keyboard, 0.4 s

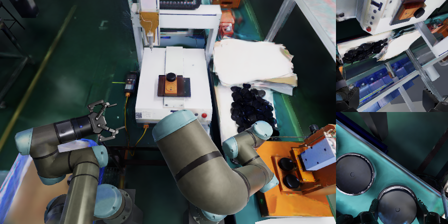R 374 963 344, 0 100 0, -55 0 83, 55. L -178 624 388, 82 26 50, -32 -52 79, 87. Camera 993, 1 84 54, 100 -1 0

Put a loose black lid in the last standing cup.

R> r5 z15
